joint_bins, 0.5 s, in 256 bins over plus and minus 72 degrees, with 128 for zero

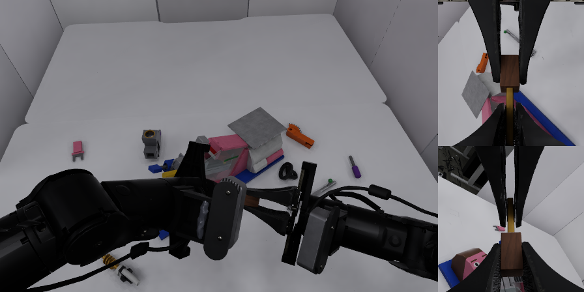R joints 30 70 -28 -48 -42 -9, 227 -30 290, 44 89 -12, 70 -25 67, 16. L joints -55 71 -63 4 36 64, 230 15 304, 44 -59 -67, -69 26 -68, 6. Camera 7 37 688, 63 -5 -77, -8 -100 0

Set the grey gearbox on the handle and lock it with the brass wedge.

128 128 128 127 128 129 0 128 128 128 128 128 128 48
